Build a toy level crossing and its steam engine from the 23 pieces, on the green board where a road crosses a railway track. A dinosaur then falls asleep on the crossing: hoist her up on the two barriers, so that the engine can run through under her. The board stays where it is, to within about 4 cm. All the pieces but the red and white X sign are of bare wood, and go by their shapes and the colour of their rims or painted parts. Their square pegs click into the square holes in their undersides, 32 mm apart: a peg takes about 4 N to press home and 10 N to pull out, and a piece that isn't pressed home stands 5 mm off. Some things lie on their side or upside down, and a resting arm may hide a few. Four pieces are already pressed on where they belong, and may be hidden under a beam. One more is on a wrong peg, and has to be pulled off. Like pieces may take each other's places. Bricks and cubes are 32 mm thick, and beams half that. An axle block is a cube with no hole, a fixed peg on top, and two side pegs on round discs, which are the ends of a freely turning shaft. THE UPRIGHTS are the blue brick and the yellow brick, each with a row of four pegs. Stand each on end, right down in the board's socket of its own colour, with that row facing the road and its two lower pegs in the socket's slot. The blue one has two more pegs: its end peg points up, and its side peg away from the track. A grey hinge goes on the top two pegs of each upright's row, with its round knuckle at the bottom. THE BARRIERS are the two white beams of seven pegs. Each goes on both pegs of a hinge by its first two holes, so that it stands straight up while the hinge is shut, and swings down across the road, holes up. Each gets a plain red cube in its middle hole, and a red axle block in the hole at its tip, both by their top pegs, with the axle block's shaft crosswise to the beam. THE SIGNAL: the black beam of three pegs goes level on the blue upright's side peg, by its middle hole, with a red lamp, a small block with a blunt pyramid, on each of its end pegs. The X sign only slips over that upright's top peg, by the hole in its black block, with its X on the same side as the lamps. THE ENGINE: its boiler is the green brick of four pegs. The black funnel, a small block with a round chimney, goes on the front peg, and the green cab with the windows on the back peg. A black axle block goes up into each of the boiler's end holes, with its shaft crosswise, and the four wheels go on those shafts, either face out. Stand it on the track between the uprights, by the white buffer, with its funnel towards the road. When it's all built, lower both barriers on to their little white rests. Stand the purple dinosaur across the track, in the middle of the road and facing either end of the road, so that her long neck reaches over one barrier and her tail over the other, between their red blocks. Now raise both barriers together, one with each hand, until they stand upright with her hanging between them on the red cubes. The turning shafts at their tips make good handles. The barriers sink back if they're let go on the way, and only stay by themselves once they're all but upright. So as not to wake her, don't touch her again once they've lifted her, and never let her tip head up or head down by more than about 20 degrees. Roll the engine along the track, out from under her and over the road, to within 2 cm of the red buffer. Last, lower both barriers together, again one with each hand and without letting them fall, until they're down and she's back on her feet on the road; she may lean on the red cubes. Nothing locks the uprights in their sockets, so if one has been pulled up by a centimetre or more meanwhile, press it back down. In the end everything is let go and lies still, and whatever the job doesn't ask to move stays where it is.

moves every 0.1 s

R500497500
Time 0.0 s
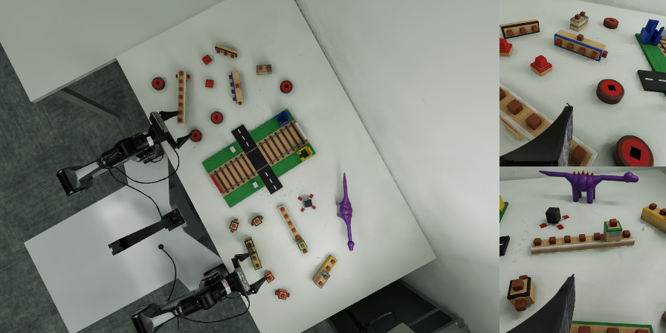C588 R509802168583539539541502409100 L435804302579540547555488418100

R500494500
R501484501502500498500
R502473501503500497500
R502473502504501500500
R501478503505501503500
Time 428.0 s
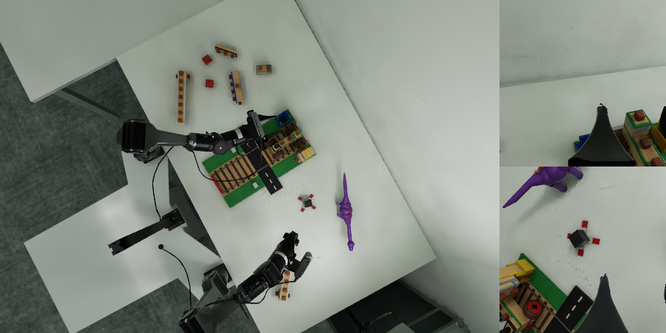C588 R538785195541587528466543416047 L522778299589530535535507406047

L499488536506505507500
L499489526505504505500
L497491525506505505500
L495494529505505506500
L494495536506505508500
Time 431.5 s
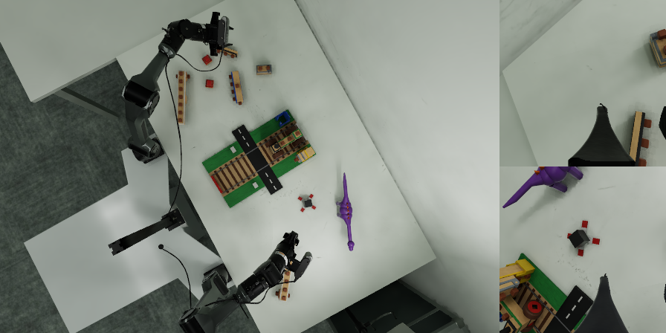C588 R538785195541587528466543416047 L479792382566571523492538408047

L475516510496504506500
L470520512495504507500
L477515508496503505500
L477518505495504505500
L476521505494505505500
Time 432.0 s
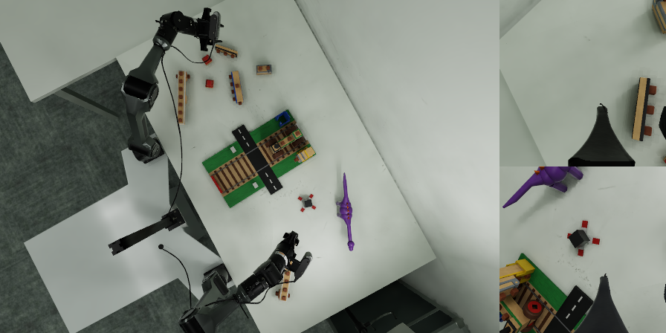C588 R538785195541587528466543416047 L469798388561577519488532406047

L471525506493505506500
L478519503495504505500
L484522497494504505500
L490524493493505504500
L491526491492506504500
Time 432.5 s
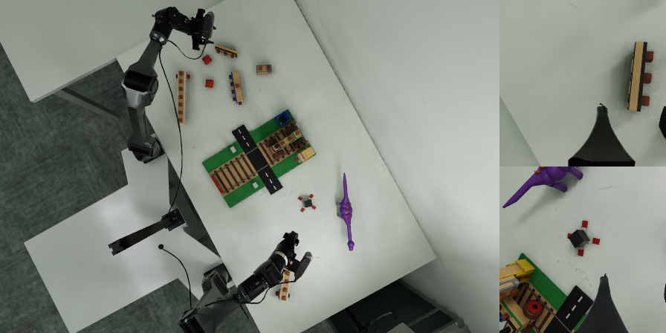C588 R538785195541587528466543416047 L460808390556582510483524404047

L491525492493505503500
L493518493494504502500
L497513492496504502500
L501511491496504501500
L502510491497504501500
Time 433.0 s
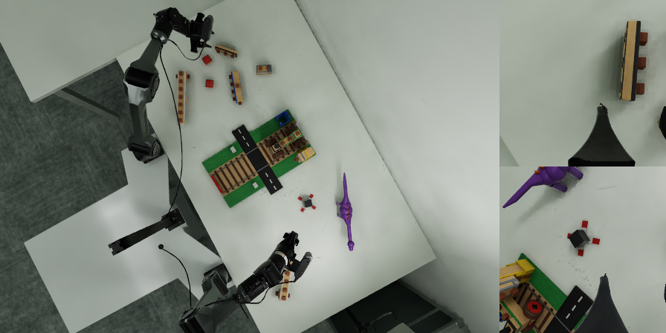C588 R538785195541587528466543416047 L458815389554584505480518404047

L504510490497503501500
L504510489497503501500
L504511489496503501500
L504511490497503501500
L504509491497503501500
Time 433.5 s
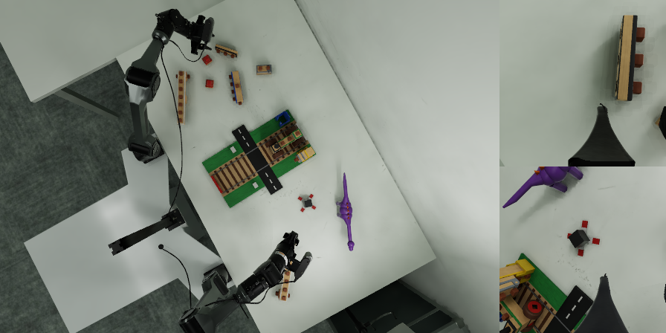C588 R538785195541587528466543417047 L458818387552585502478516404047

L503506492498503500500
L503504493
L503502493
L504502493
L503502493
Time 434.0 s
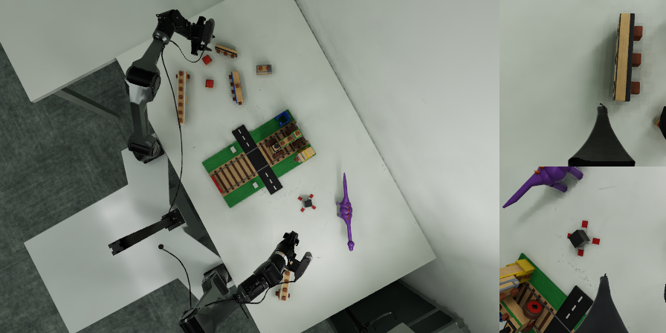C588 R538785195541587528466543417047 L458819387552585501477515404047

L503502494
L503500496
L502499498
L501498499
L501499499
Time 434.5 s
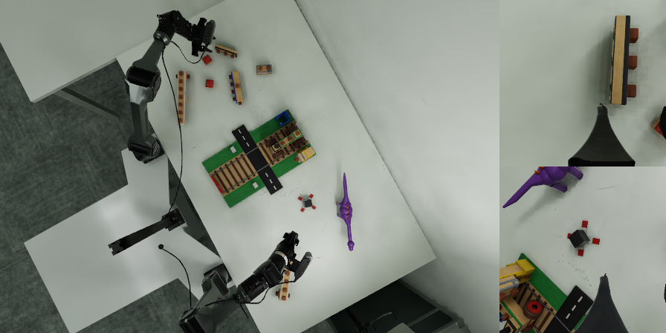C588 R538785195541587528466543417047 L458819386552585500476515404047

hold
hold
L505506499
L510512498
L513518498
L514523500
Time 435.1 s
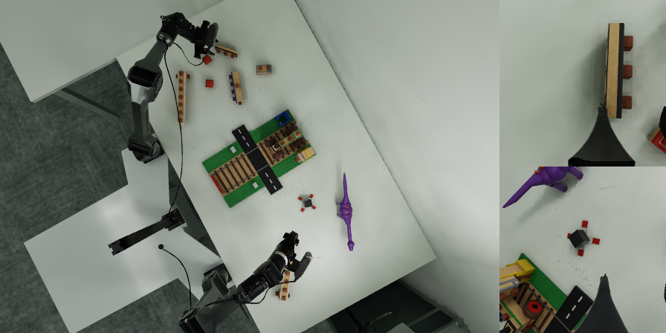C588 R538785195541587528466543417047 L462822383553585497474513404047

L512522503
L510519504
L507515505
L506513505
L503509505
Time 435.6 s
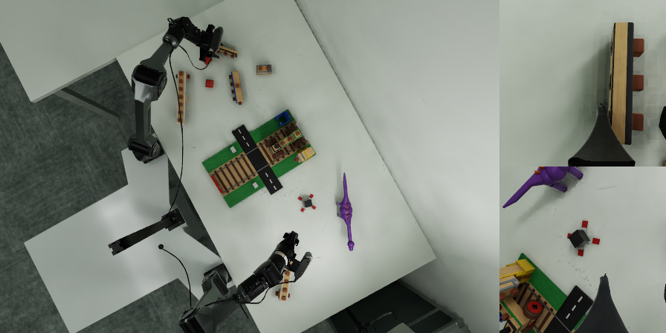C588 R538785195541587528466543417047 L465828383552585497474512404047

L502505505
L500503505
L500502505
L500502504501498500460
L500502505501498500460
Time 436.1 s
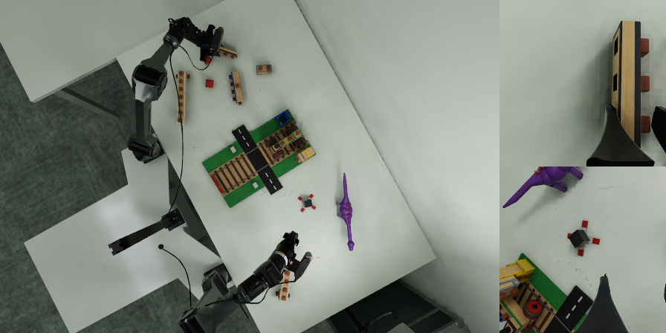C588 R538785195541587528466543417047 L465829383553585497475513404030

L500502504501498500467
L500502503501499500474
L500502502501499501474
L499501501500500501474
L499495500
L499489499
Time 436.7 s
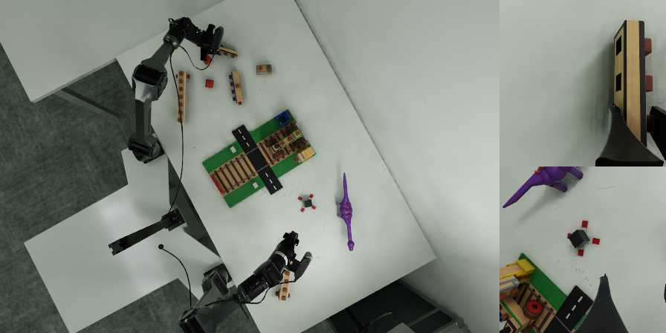C588 R538785195541587528466543417047 L466829384553585499476513404027

L499484499
L499479500
L499481499
L500483498
L500486497
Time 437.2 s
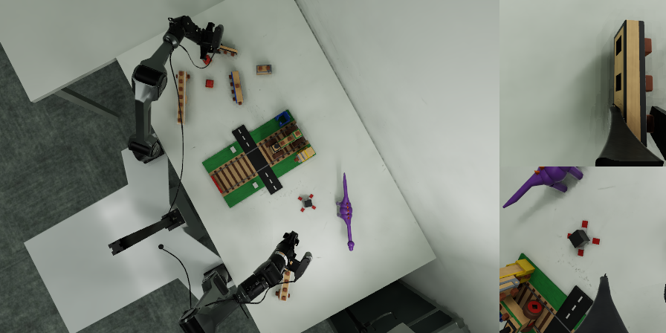C588 R538785195541587528466543417047 L465827385552585500477513404027

L500488497
L500488497
L500488497
L500490498
L500493499
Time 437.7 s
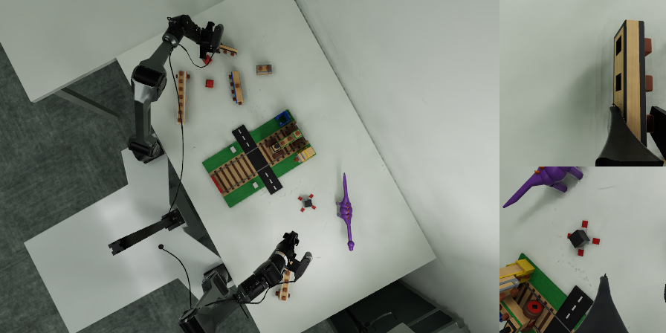C588 R538785195541587528466543417047 L465824385552585499476514404027

L500497499
hold
hold
hold
R499494509501497501500 L506493493498499499490
R497488519502494502500 L513486486495498497490
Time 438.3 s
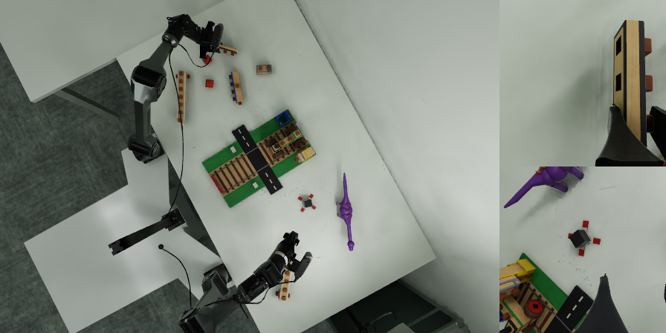C588 R538784196541587529466544417047 L466823384552585499476513404027

R494488531503490502500 L521483476493497496490
R492494539504487503500 L527485469490496495490
R491499541504486503500 L529488465489495495490
R489502542504485503508 L528490463488495495490
R488503543504485503508 L526491462488495496490
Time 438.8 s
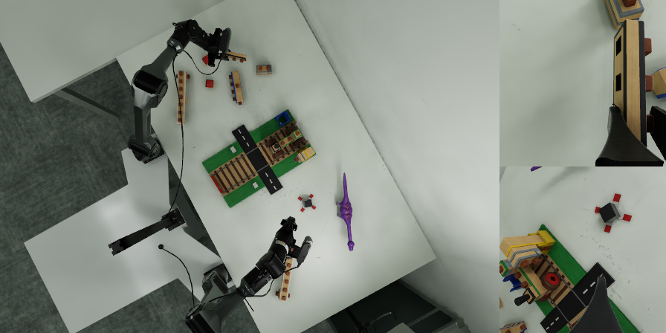C588 R535782210532586540478548415053 L476816372557582492482503402027

R488503544505485502500 L525492462488495496490
R493502533504489501500 L518495473491496497490
R493502533504490501500 L517496472491496497490
R491503536505489501500 L518495468490495497490
R488504542506487501500 L520495463489494497490
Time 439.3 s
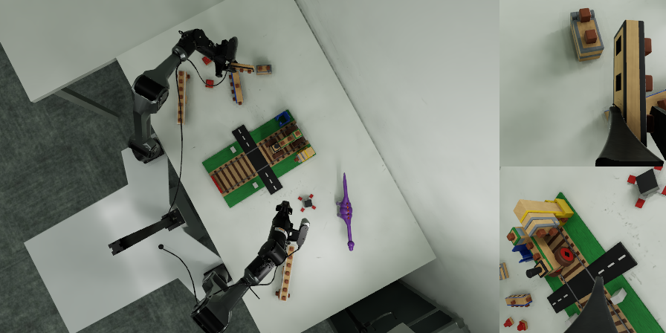C588 R530784224522584549489552415055 L484813358560579483486490402027

R491503532505490500500 L516496474492495497490
R490503532505491500500 L516496474492495497490
R488504534505490500500 L516497471491495498490
R485506540506489501500 L517496465489494498490
R489504531504491500500 L514497474491495498490
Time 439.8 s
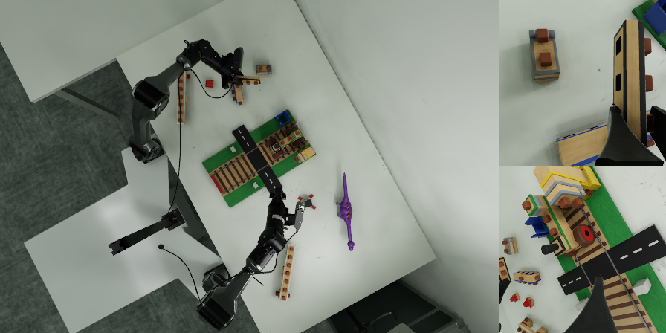C588 R525787237513581557499557418055 L490811345562575476490478403027

R488505531504492500500 L513497472491495498490
R486507533505491500500 L512498468490494499490
R483509539506490501500 L513498463488493499490
R488506530505492500500 L511498473491495499490
R487507529505493500500 L509498472491494500490
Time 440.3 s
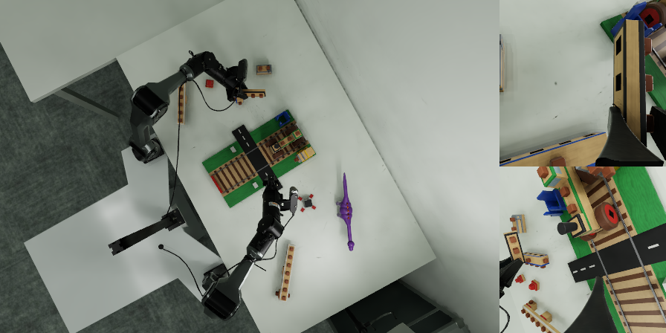C588 R519790248504578562506562422055 L495809331564571469494465407027

R486508532505493500500 L509498468490494501490
R482511537505492500500 L508499462488493501490
R487508528504494500500 L507500472491495500490
R487510527504495500500 L506500471491494501490
R486513529504495500500 L505500468490494502490
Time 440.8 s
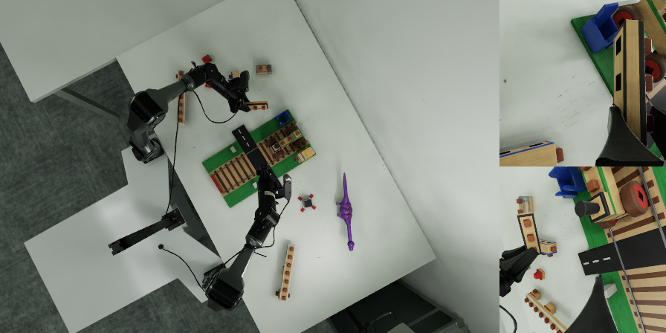C588 R513795259498575566511566425055 L497807318564567464500453412027

R484516533504494500500 L504500462488492503490
R487512525503495500500 L504501472491494502490
R491510520503496499500 L502502471490494502490
R494510518502498499500 L501502468489494503490
R494512519502498499500 L499502462488492504490
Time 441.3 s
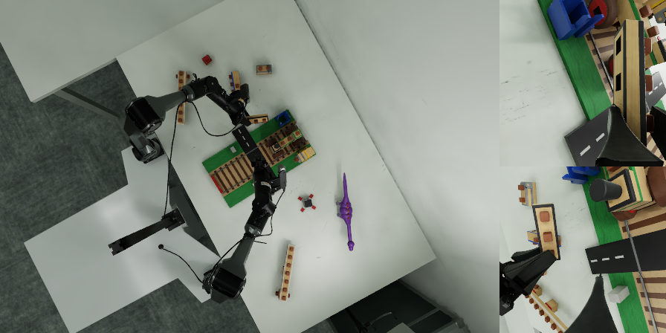C588 R508800267494573568514568428055 L497807303564564458507440420027

R495509515 L500502472491494503490
R497505510 L498503472491494503490
R499500506 L496504468490494504490
R500499505 L495505466490493505490
R500499504 L495505465490493505490
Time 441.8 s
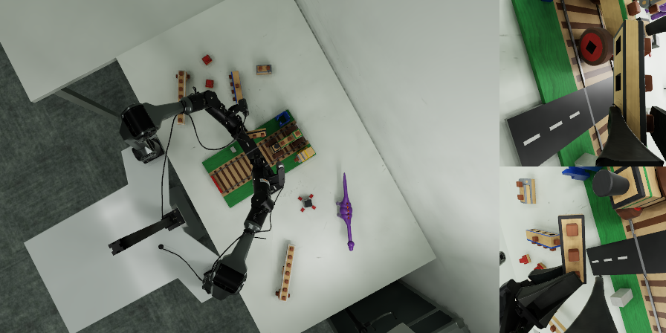C588 R507802269493573568515568428055 L496807288563561453515430430027

R500499504 L495505470491493505490
R500500503 L495505475493494505490
R500500502 L495505481494495504490
L496505485496496503490
L497505488497496503490
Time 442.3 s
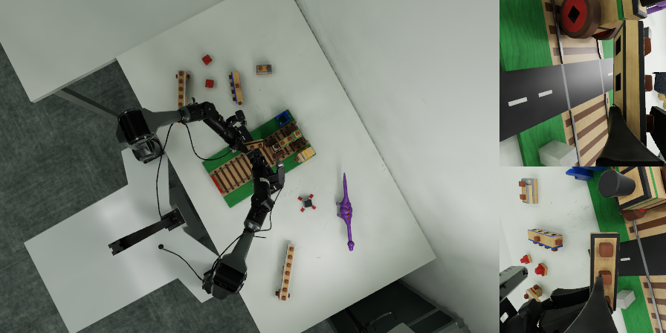C588 R507802270493573568516568429055 L494807278562560450522425438027

L498505491498497502490
L499505493499497502490
L499506494499497502490
L499505493499497502490
L498505493499497502490
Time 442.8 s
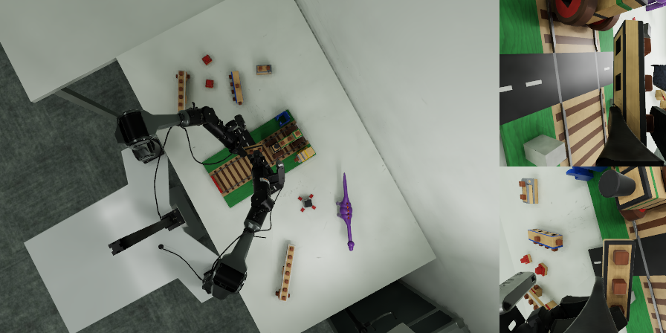C588 R507802270493573568516569429055 L493808274562560450525424440027

L499505496499497501490
L499505499
L500505501
L500504502
L499504502
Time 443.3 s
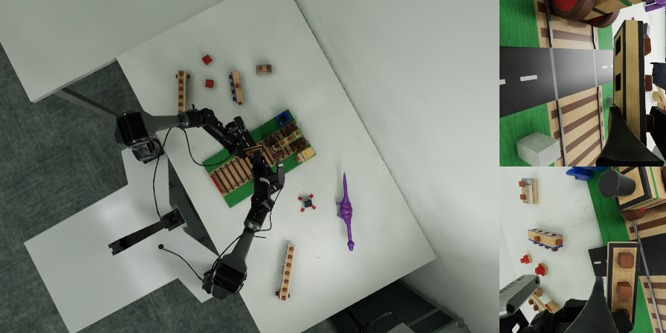C588 R507802270493573568516569429055 L493808273562560450526423442027

L499504502
L499504502
L500502501
hold
hold
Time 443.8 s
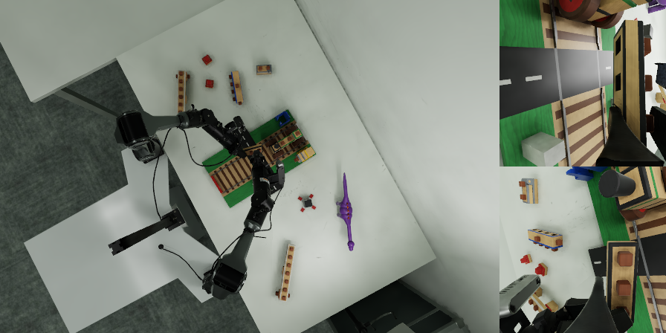C588 R507802270493573568516569429055 L493809273563560451527424441027

hold
R499506507
R498511513
R498511512499500500500
R498511511
R499509510
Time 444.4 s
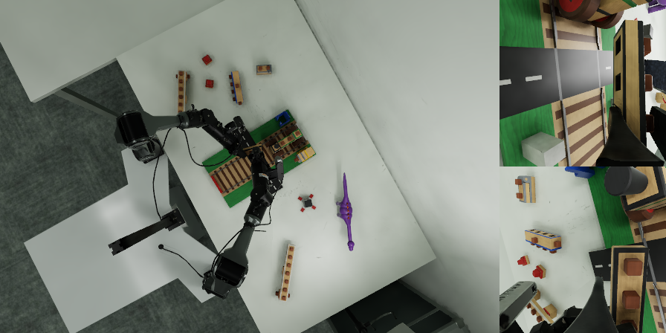C588 R506806274493573568516568429055 L493809273563560451527424441027

R500509509
R500508508
R500507507
R499506507
R499504505
